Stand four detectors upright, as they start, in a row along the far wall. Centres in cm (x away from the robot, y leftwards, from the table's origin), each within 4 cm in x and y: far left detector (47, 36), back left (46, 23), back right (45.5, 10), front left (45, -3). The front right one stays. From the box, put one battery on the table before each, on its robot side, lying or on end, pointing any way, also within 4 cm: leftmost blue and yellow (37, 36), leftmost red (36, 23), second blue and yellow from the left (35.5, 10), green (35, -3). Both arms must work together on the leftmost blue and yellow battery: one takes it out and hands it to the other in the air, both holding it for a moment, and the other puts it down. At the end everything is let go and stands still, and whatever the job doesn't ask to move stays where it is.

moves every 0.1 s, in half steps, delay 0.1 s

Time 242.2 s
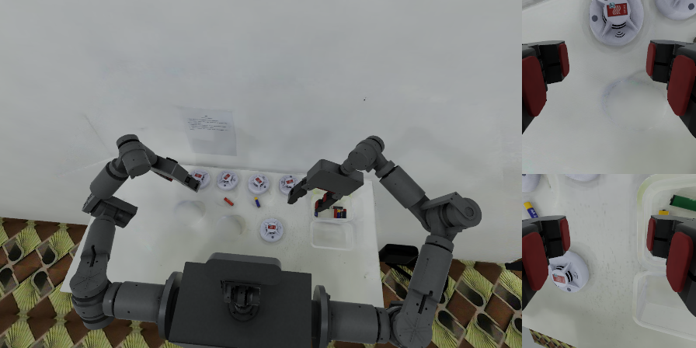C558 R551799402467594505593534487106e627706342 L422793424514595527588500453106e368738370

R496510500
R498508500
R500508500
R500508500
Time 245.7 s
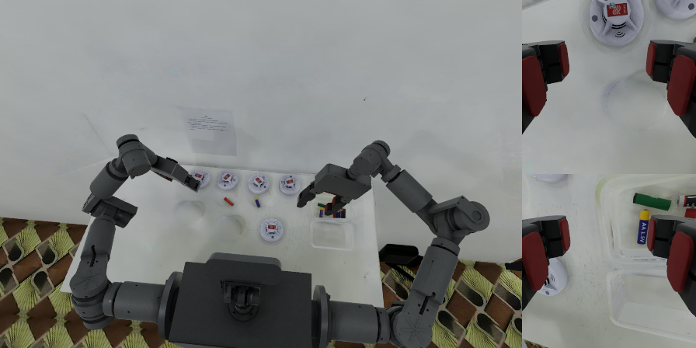C558 R561802400472596505595528485106e632706340 L422793424514595527588500453106e368738370

R506470499
R504474500500500496500
R512488499497502492500
R518498498497502488500
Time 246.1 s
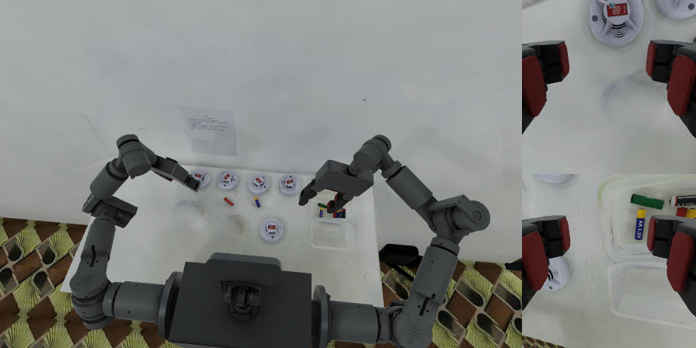C558 R563797400475597505595525484106e629702340 L422793424514595527588500453106e368738370

R520500498499502488500
R520500498499502488500
R518498498497502490500
R516498498497500492500
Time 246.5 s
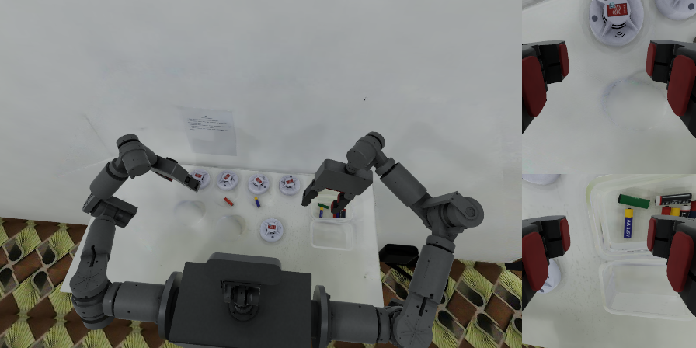C558 R566796399483598504597517482106e625700341 L422793424514595527588500453106e368738370

R512500499499500492500
R512502499499502492500
R510502499499502494500
R510502499499500494500
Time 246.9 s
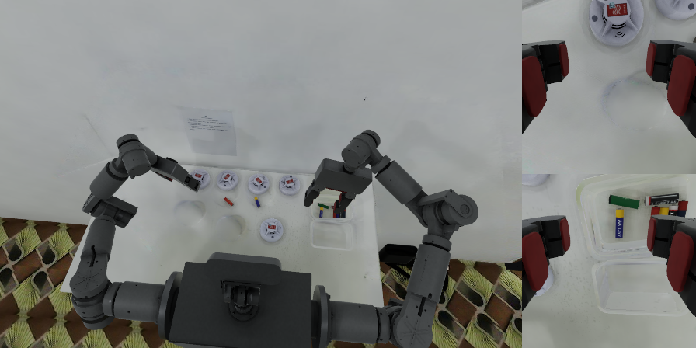C558 R569797399488599503598512481106e622699342 L422793424514595527588500453106e368738370

R510502499
R508502499498500496500
R508502499497502494500
R506502499
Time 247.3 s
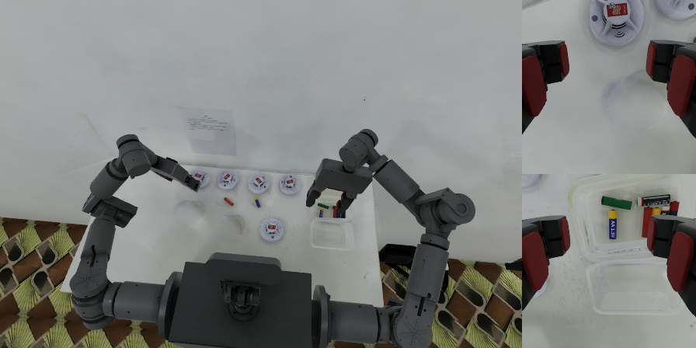C558 R571797399492600502598508481106e620699343 L422793424514595527588500453106e368738370

R506502499500500496500
R506502499
R506502499
R504502500500500498500
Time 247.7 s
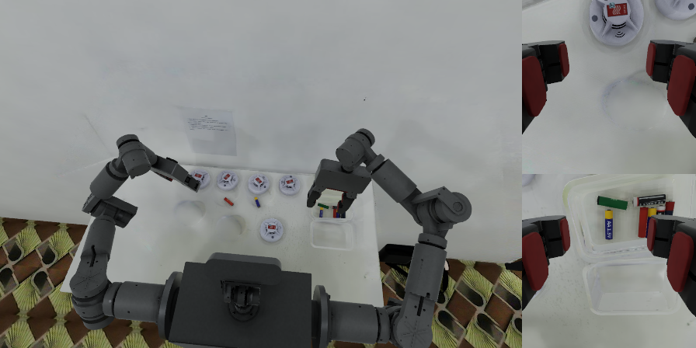C558 R572797399494600501598506481106e619699344 L422793424514595527588500453106e368738370

R504502500500500496500
R506500499
R504500500500502498500
R504502500500502496500
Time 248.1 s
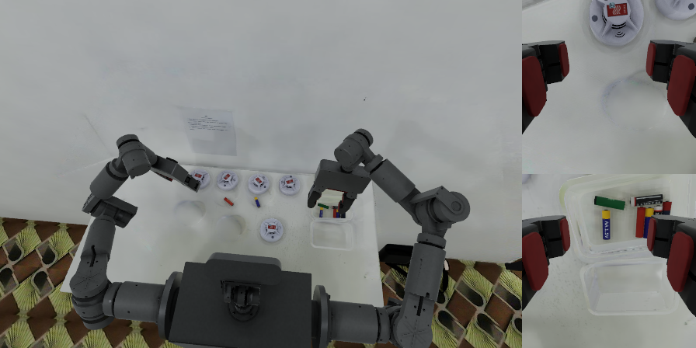C558 R573798399496600501598504480106e618699344 L422793424514595527588500453106e368738370

R506502499
R504502500
R504500500500500498500
R506500499
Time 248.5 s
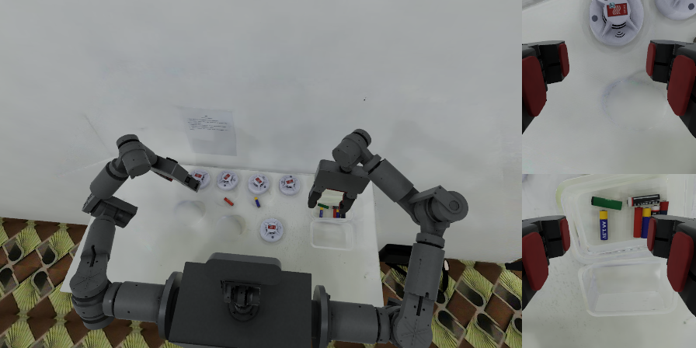C558 R574798399498600501598502480106e617698344 L422793424514595527588500453106e368738370

R504502500
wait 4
R488498501500500502500
R476498504501500506500
R472500505501498510500
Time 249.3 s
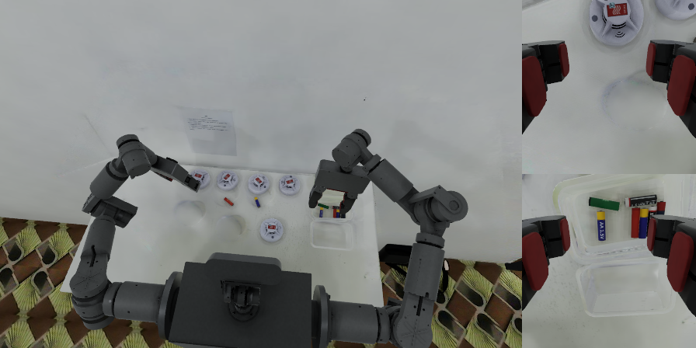C558 R574798399498600501598502479106e617698344 L422793424514595527588500453106e368738370

R472498505503498510500
R480498502503500508500
R478500502501500508500
R474498504501498510500
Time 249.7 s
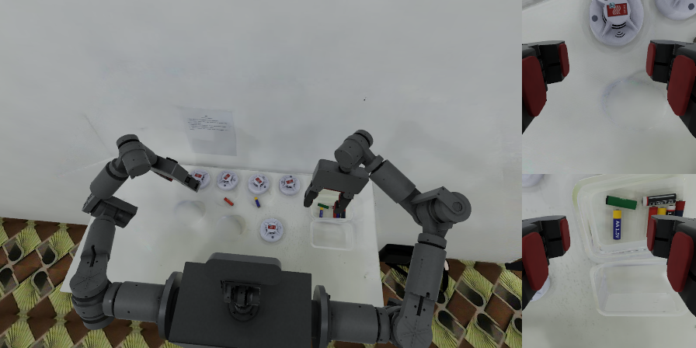C558 R568798399492600502598508480106e619699344 L422793424514595527588500453106e368738370

R472498505503498510500
R472498505503500510500
R470498505501500510500
R472500505501498510500
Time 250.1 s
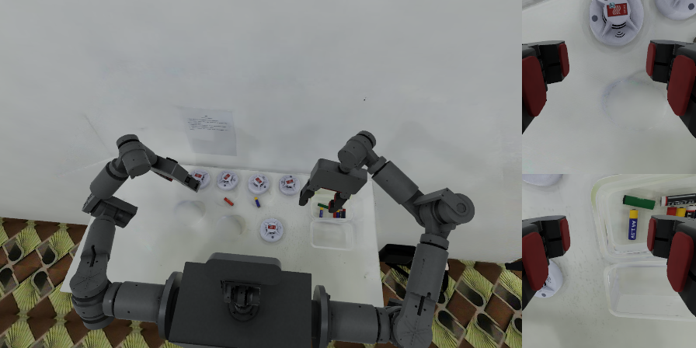C558 R563797400485599504597516481106e621700343 L422793424514595527588500453106e368738370

R474500502501498508500
R478506502503500508500
R478514504503500508500
R478518504501500508500
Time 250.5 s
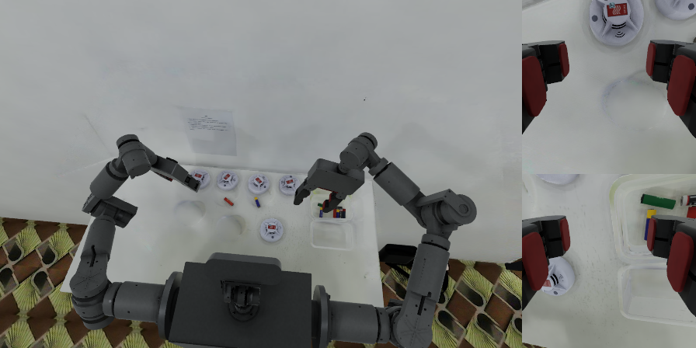C558 R557798401479598505596522482106e623702343 L422793424514595527588500453106e368738370

R478520504501498508500
R486512501
R496516500
R500524500
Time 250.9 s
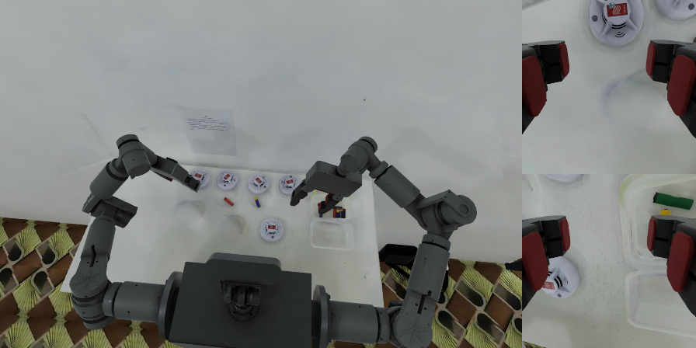C558 R554801401474597505595526483106e624705343 L422793424514595527588500453106e368738370

R500528500
R502520500
R504512500
R514504499
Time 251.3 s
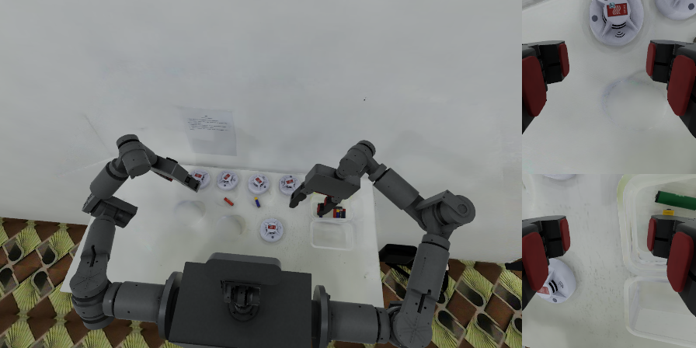C558 R554806401474597505595526483106e626707343 L422793424514595527588500453106e368738370

R522500496
R526500496
R528500495
R520488496
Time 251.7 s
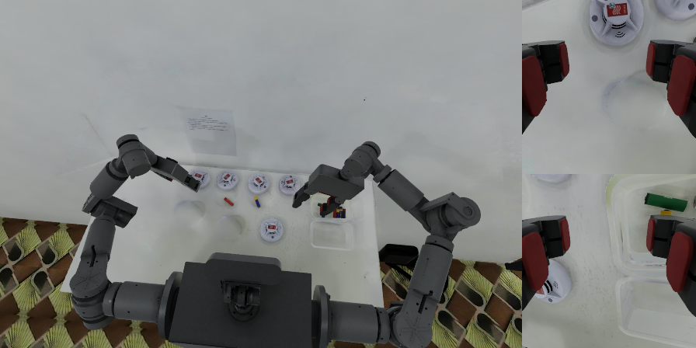C558 R558806401474596505595527483106e628707342 L422793424514595527588500453106e368738370

R512478497
R508474499500500498500
R506472499500500496500
R506470499
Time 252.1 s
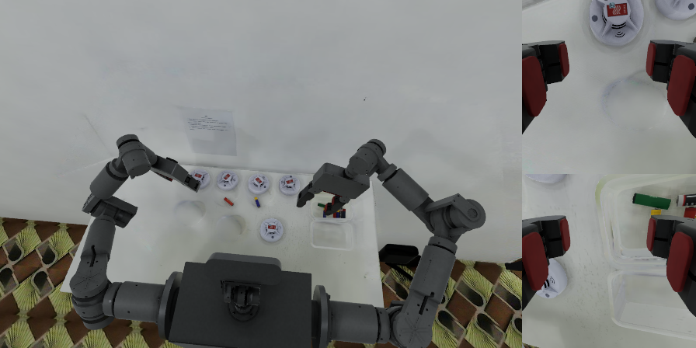C558 R561802400475597505595525483106e630705341 L422793424514595527588500453106e368738370

R504472500500500498500
R504480500
R512492497497500494500
R522498498497502488500
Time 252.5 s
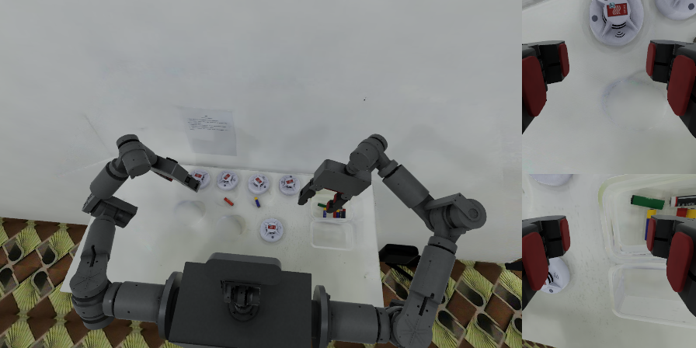C558 R562797400477597505596523483106e628702341 L422793424514595527588500453106e368738370

R524500498499500488500
R522498498499500490500
R520498498499500490500
R518500496497500492500
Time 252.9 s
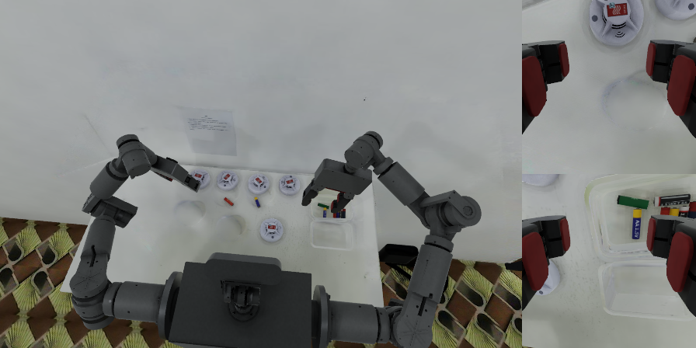C558 R567797400485599504597516482106e624700342 L422793424514595527588500453106e368738370

R514500497497500494500
R514500499499502494500
R512502499499502494500
R512502499499500494500
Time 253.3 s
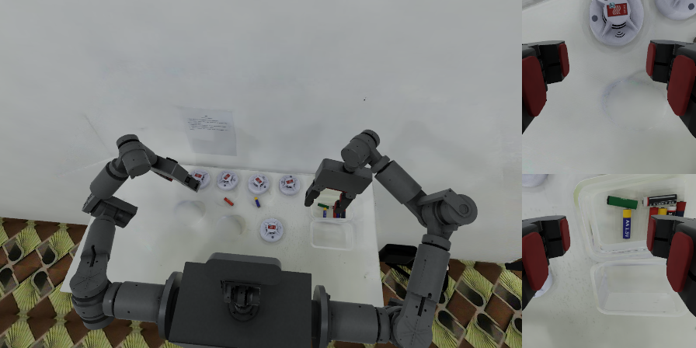C558 R570797399489599503598511481106e622699343 L422793424514595527588500453106e368738370

R510502499
R510502499500500496500
R510502499500500496500
R508502499500500496500
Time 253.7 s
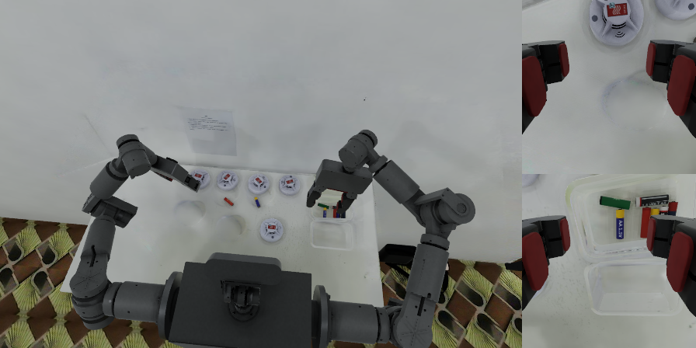C558 R572797399492600502598508481106e621699343 L422793424514595527588500453106e368738370

R506502499500500496500
R506500499
R506500499498500498500
R506502499498500496500
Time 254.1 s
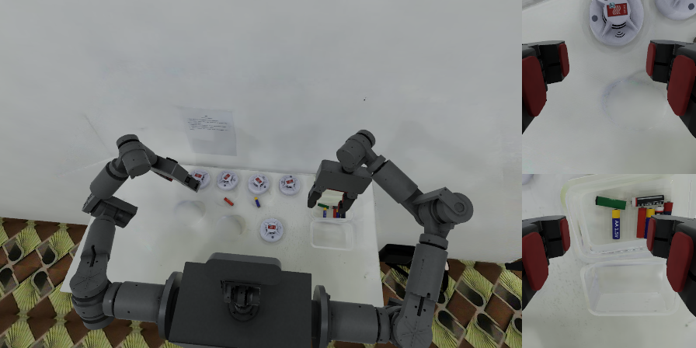C558 R573798399495600502598506481106e619699343 L422793424514595527588500453106e368738370

R504502500
R504500500
R506500499500500498500
R506502499
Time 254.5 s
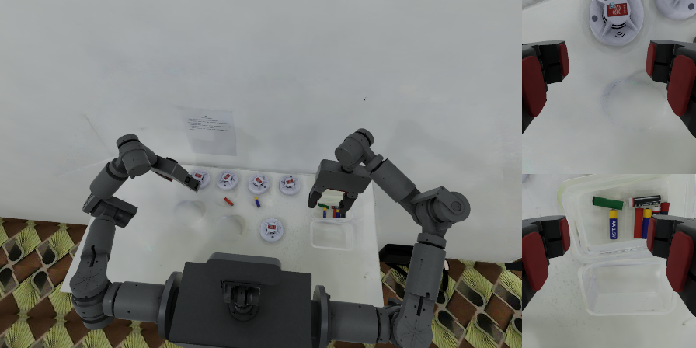C558 R574798399496600501598504481106e618699344 L422793424514595527588500453106e368738370

R506502499
R504500500500500498500
R504500500
R506502499500502496500
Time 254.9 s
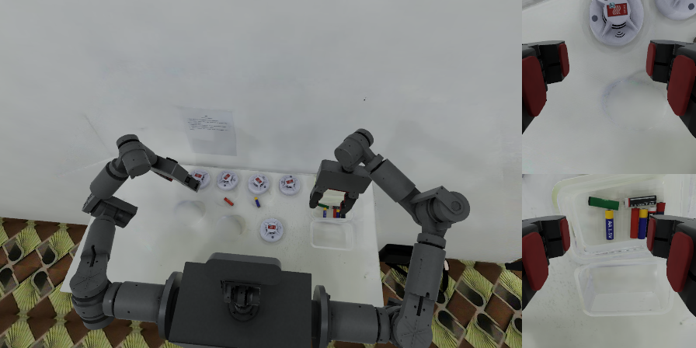C558 R575798399498600501598503481106e618699344 L422793424514595527588500453106e368738370

R504502500
hold
hold
hold
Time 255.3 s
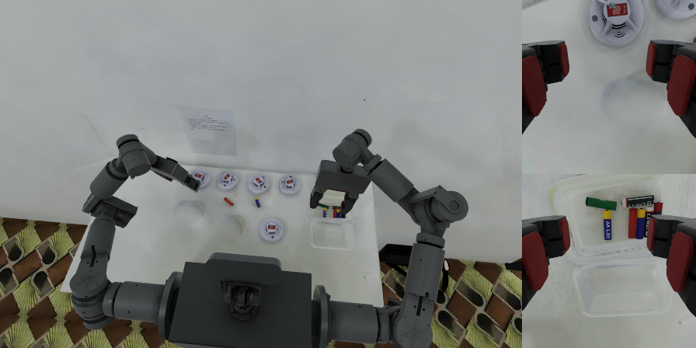C558 R575798398499600501598501480106e617699344 L422793424514595527588500453106e368738370

hold
R500500500500500500460
R502500500500500500460
R500500500500500500479
R500500500500500500461
R500500500500500500518
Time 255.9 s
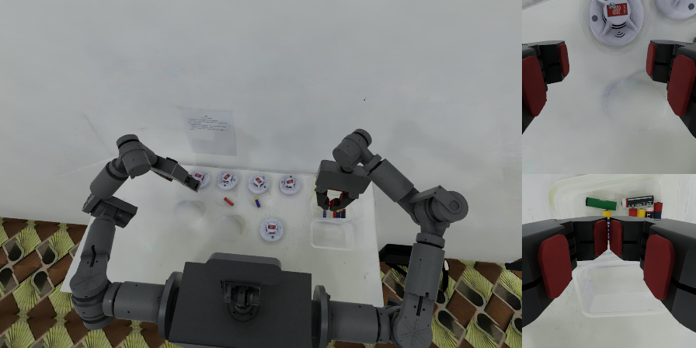C558 R576798398499600501598501480023e617698344 L422793424514595527588500453106e368738370

hold
hold
R500500500500500500517
hold
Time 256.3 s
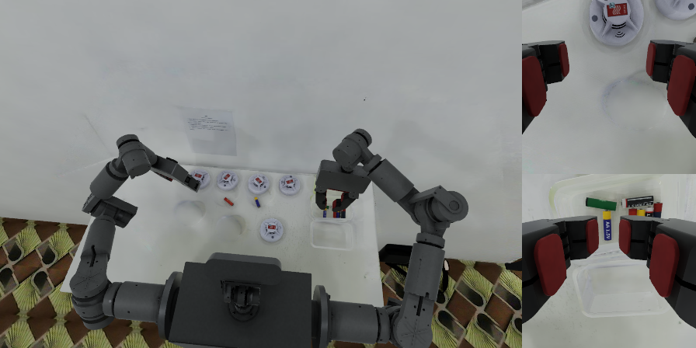C558 R576798399499600501598501480029e617698344 L422793424514595527588500453106e368738370

R500500500500500500508
R500500500500500500511
hold
R500500500500500500514
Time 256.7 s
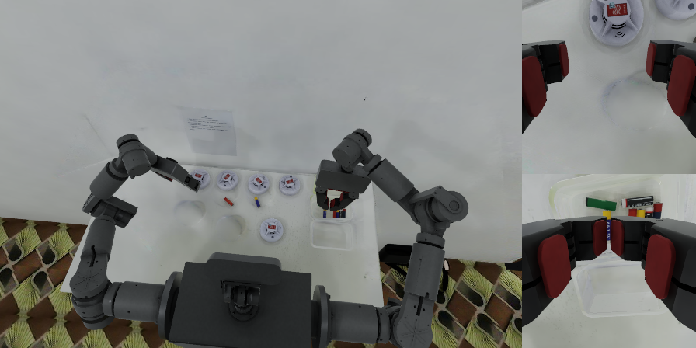C558 R576798399499600501598501480023e617698344 L422793424514595527588500453106e368738370

hold
hold
R500500500500498500523
hold
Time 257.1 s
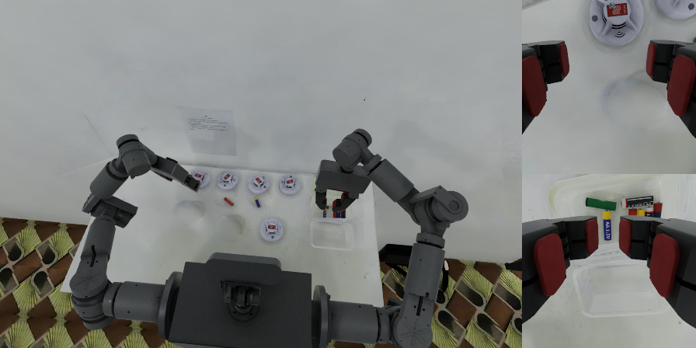C558 R576798399499600501598501480029e617698344 L422793424514595527588500453106e368738370

R500500500500500500507
R500500500500500500509
hold
R500500500500500500513
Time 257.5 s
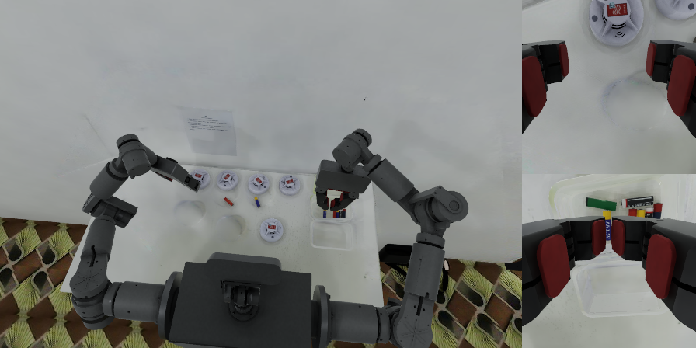C558 R576798399499600501598501481025e617698344 L422793424514595527588500453106e368738370

hold
hold
R500500500500500500517
hold
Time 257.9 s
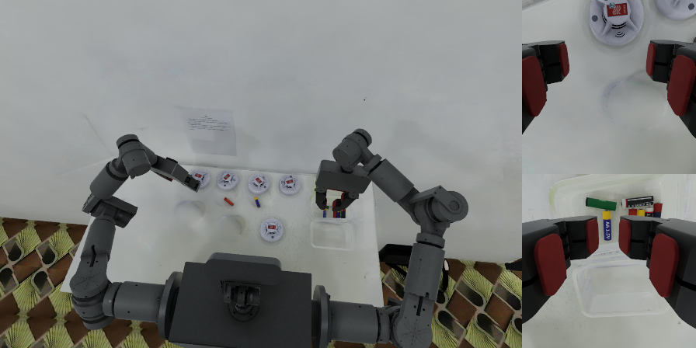C558 R576798399499600501598501481030e617698344 L422793424514595527588500453106e368738370

R500500500500500500508
R500500500500500500511
hold
R500500500500500500513
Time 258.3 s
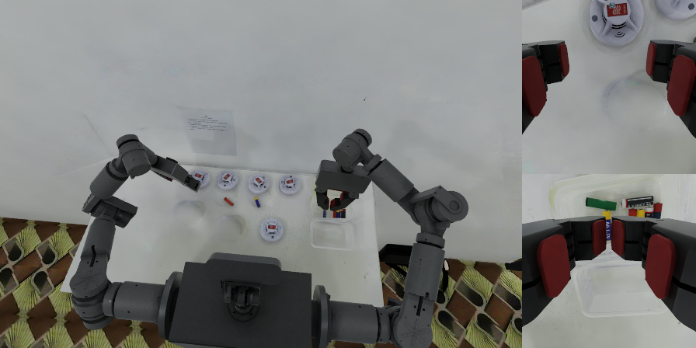C558 R576798399499600501598501481024e617698344 L422793424514595527588500453106e368738370

hold
hold
R500500500500500500525
hold
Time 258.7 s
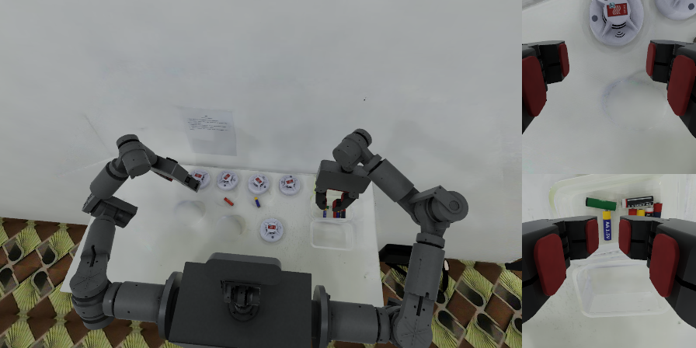C558 R576798399499600501598501481029e617698344 L422793424514595527588500453106e368738370

R500500500500500500508
R500500500500500500512
hold
R500500500500500500514
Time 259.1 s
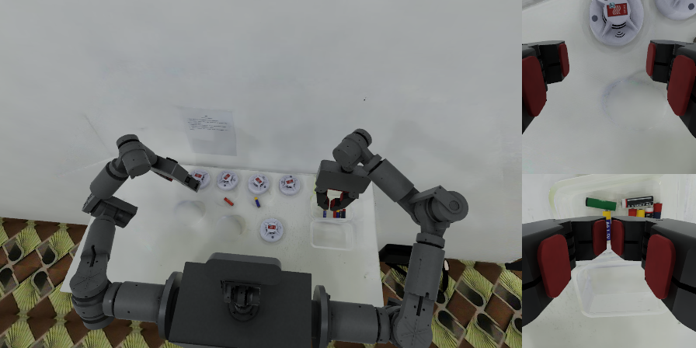C558 R576798399499600501598501481024e617698344 L422793424514595527588500453106e368738370

hold
hold
R502500500500500500522
hold
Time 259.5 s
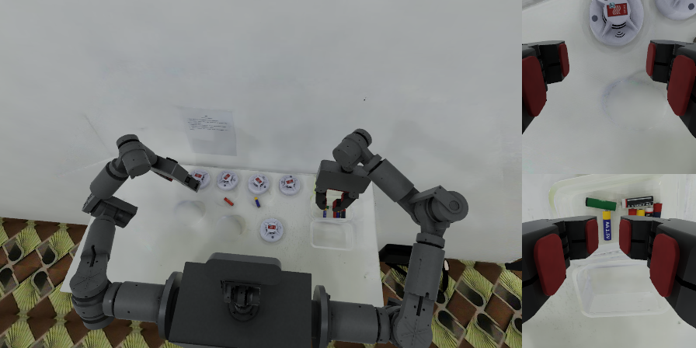C558 R576798399499600501598501481029e617698344 L422793424514595527588500453106e368738370

R500500500500500500507
R500500500500500500511
hold
R498512500500498500511
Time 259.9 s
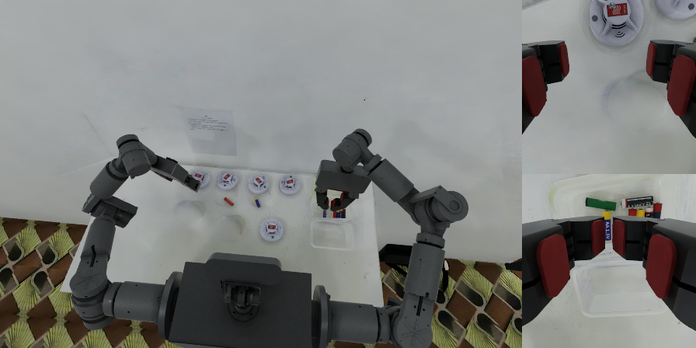C558 R576798399499600501598501481025e617699344 L422793424514595527588500453106e368738370

R496524498500496500500
R498526498
R498524500500496500514
R498524500
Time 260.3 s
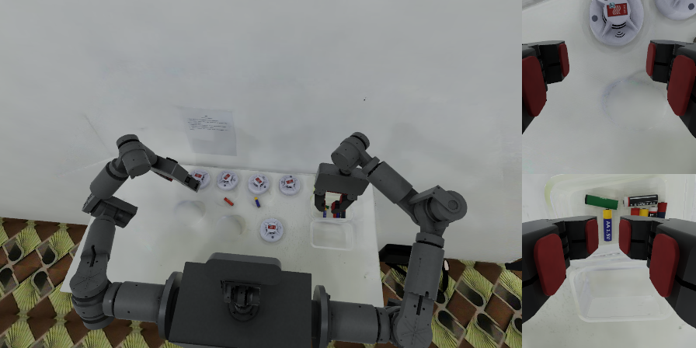C558 R575802398499600501599501483032e618700345 L422793424514595527588500453106e368738370

R498522498500496500500
R498518498500496500513
R498516500
R500516502500500500510
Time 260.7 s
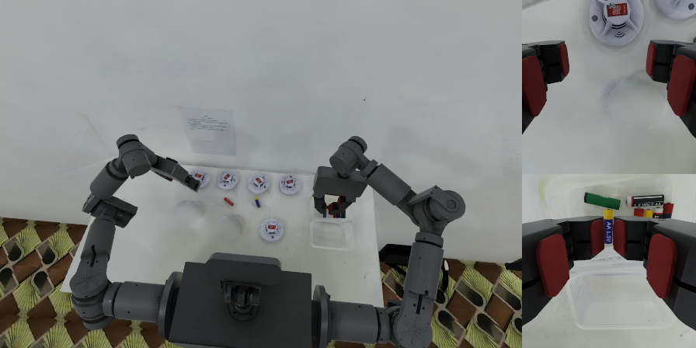C558 R575807398499600500599501485026e618702345 L422793424514595527588500453106e368738370

R500516500
R500510500
R500508500500500500514
R500510500
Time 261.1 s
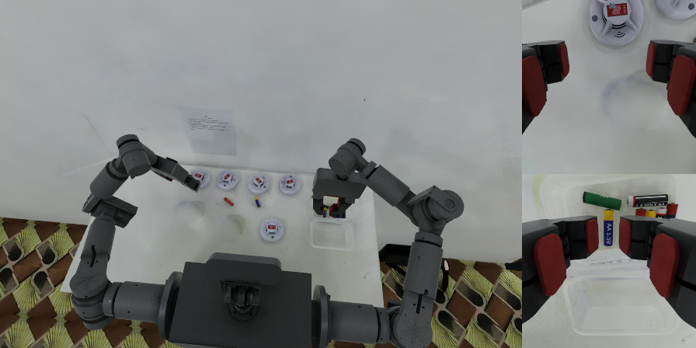C558 R575809398499600500599501486032e619704345 L422793424514595527588500453106e368738370

R500510500
R500510500500500500517
R500508500
R500506502500500500511
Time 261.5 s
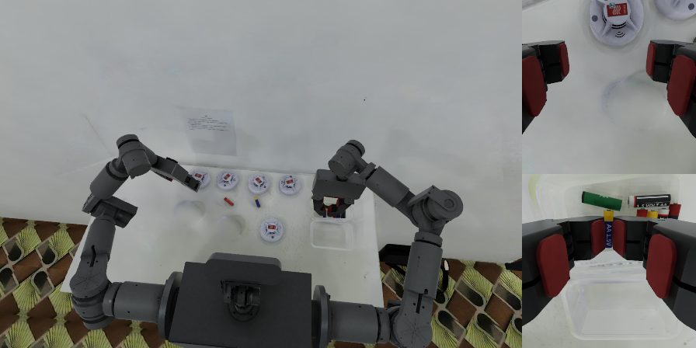C558 R575811398500600500599501486026e619705345 L422793424514595527588500453106e368738370

R502506500
R500506500
R500506502500500500515
R500504500
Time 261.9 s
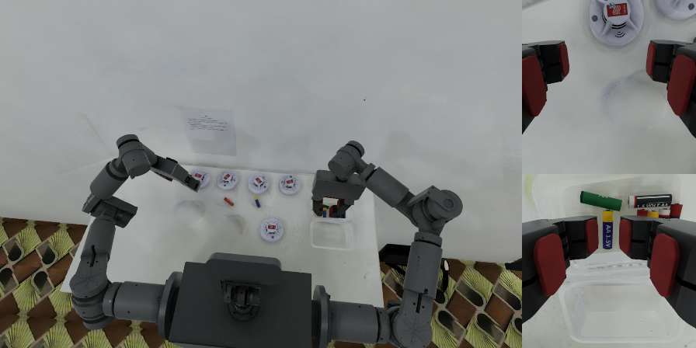C558 R575812398500600500599500486033e619705346 L422793424514595527588500453106e368738370

R500504500
R500504500500500500516
R500506500
R500506500500500500513
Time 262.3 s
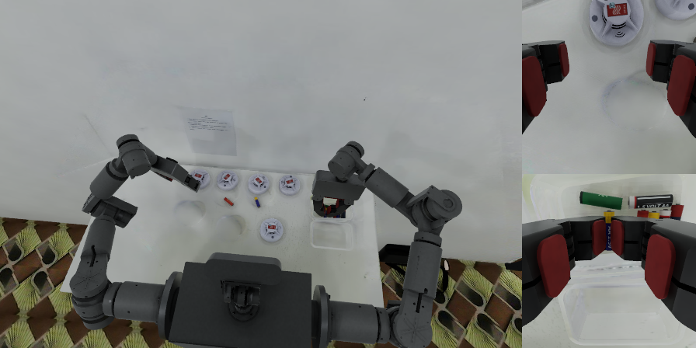C558 R575813398500600500599501486023e619706346 L422793424514595527588500453106e368738370

R500506500
R502504500
R502504500500500500517
R500506500
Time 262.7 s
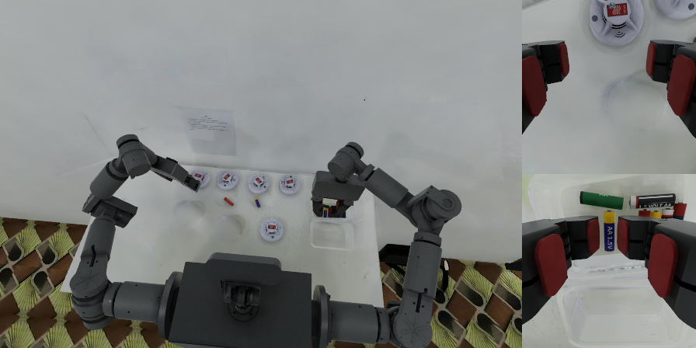C558 R575814398500600500599500486029e619706346 L422793424514595527588500453106e368738370

R500506500
R500504500
hold
hold
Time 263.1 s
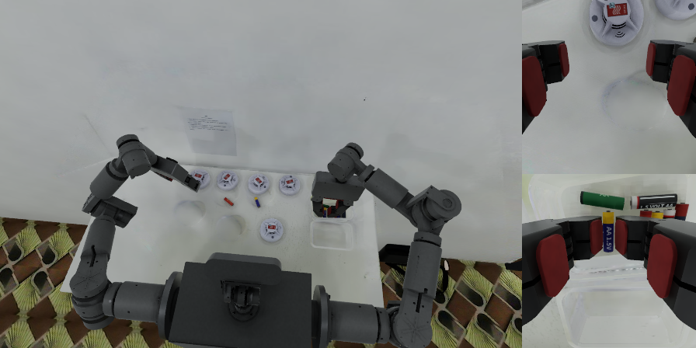C558 R575815398499600500599501486025e619706346 L422793424514595527588500453106e368738370

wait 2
R500502500500500500495
R500502500500500500495
R500500500500500500489
R506502499500502500489
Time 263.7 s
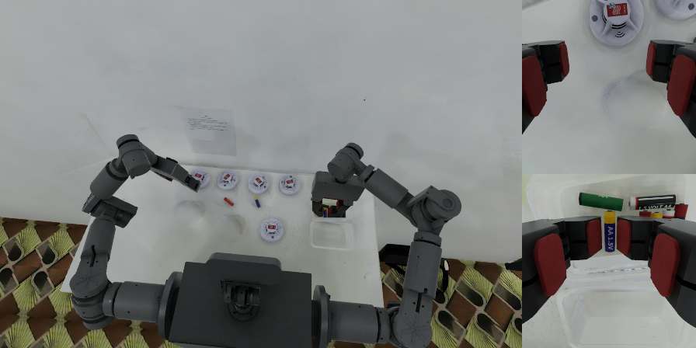C558 R574815398499600501599501486017e619706346 L422793424514595527588500453106e368738370

R502500500500502500496
R500500502500500500495
hold
hold
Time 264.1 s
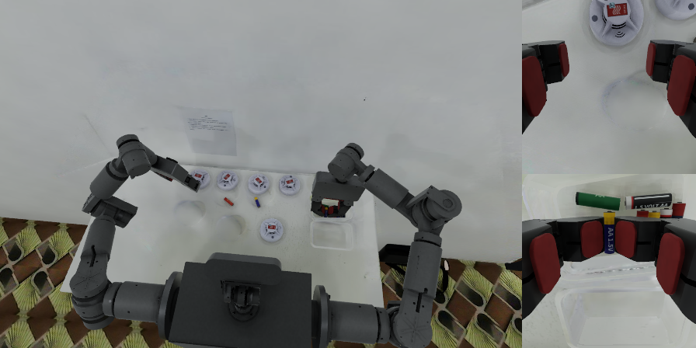C558 R575815398499600501599501485002e620707346 L422793424514595527588500453106e368738370

hold
hold
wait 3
R500488500
R500476500
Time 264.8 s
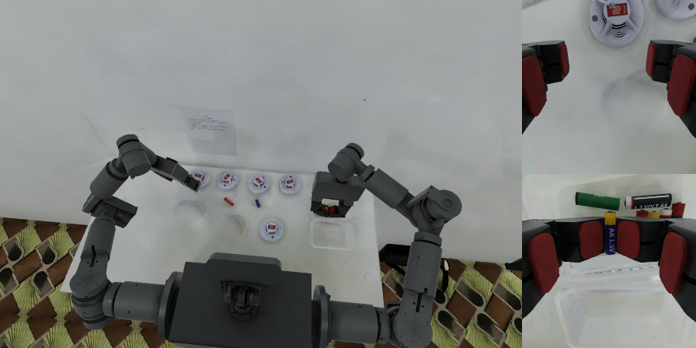C558 R575815398499600500599501486002e620706346 L422793424514595527588500453106e368738370

R500470500
R500470500
R500470500
R500482498
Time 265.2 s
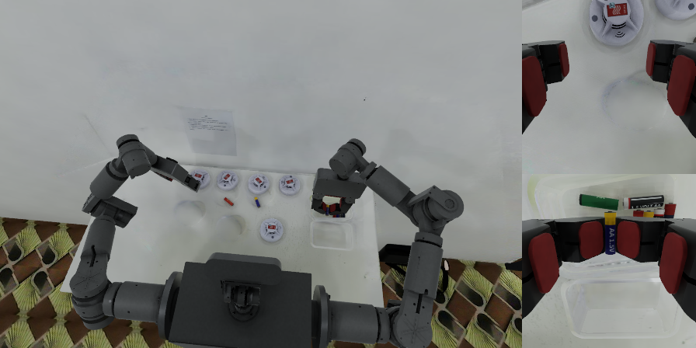C558 R575809398500600501599501485002e619704345 L422793424514595527588500453106e368738370

R500482500
R500476500
R500472500
R500470500
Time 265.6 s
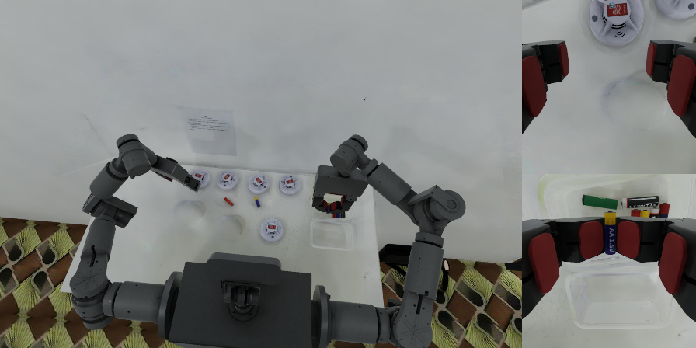C558 R575805398500600501599501485002e618701345 L422793424514595527588500453106e368738370

R500470500
R500470500
R500472498
R500474500
